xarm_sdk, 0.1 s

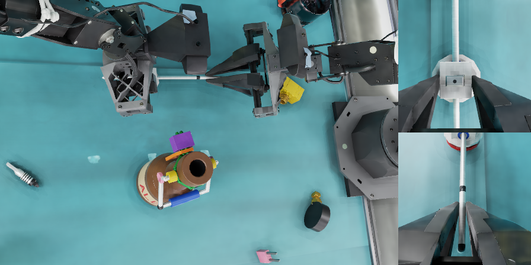R 121 -113 44, 0 85 -53, 100 3 5, 5. L 118 4 45, 2 -52 -86, -100 -1 -1, 28. Camera -114 199 696, 19 -38 -90, -9 -92 37
right.set_servo_cartesian([121.0, -113.1, 43.6, 174.8, -58.0, 96.1])
right.set_gripper_position(57)
left.set_servo_cartesian([118.1, 3.6, 45.2, -179.0, -31.2, -90.1])
left.set_gripper_position(345)

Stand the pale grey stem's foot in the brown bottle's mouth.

right.set_servo_cartesian([121.7, -111.3, 43.4, 174.9, -58.0, 95.8])
right.set_gripper_position(0)
left.set_gripper_position(0)
